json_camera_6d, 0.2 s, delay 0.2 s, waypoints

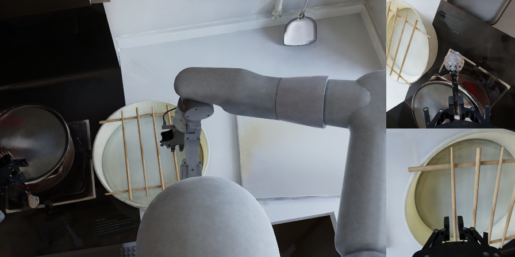R -38 43 1158, -17 43 89, -97 6 -21, 13. L -378 107 1036, 45 23 86, -67 72 16, 7. Camera 1196, 0 -42 -91
{"right": {"position": [-0.038, 0.043, 1.158], "rotation": [0.148, 0.900, -0.410, -0.975, 0.062, -0.215], "gripper": 0.013}, "left": {"position": [-0.378, 0.107, 1.036], "rotation": [0.584, 0.652, -0.483, -0.673, 0.722, 0.161], "gripper": 0.007}}

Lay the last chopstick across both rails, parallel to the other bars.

{"right": {"position": [-0.003, 0.036, 1.155], "rotation": [0.146, 0.902, -0.407, -0.974, 0.058, -0.220], "gripper": 0.012}, "left": {"position": [-0.343, 0.094, 1.045], "rotation": [0.642, 0.597, -0.480, -0.638, 0.764, 0.097], "gripper": 0.000}}
